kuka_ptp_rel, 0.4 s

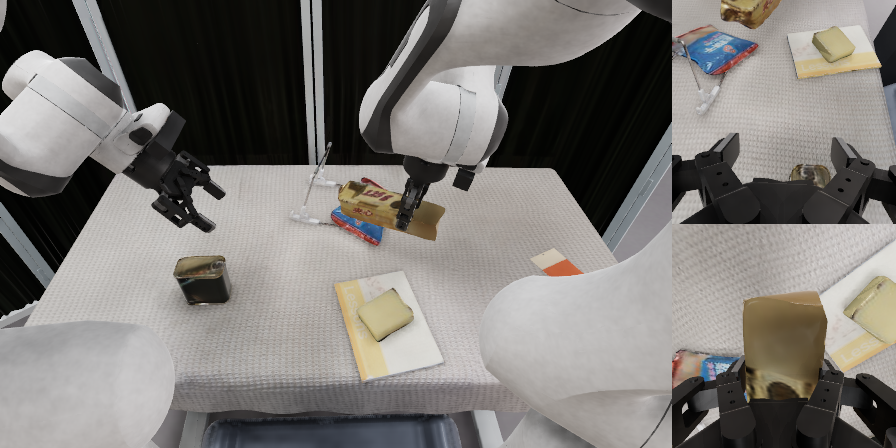R joints -38 -4 50 -150 22 152 63, 442 -145 146, 7 15 -99, -91 41 -1, 54. L joints 6 -6 5 -148 -46 122 88, 408 205 191, 0 -63 -78, -100 0 1, 81. Camera -141 -16 669, 73 1 -69, 0 -100 -2

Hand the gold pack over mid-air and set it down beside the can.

R: PTP_REL {A1 6.07, A2 5.18, A3 4.57, A4 4.29, A5 -7.87, A6 -0.74, A7 3.19}
R: GRIP(29.3)
L: PTP_REL {A1 -4.94, A2 -0.11, A3 -6.30, A4 1.83, A5 -0.21, A6 5.32, A7 -10.01}
L: GRIP(80.8)
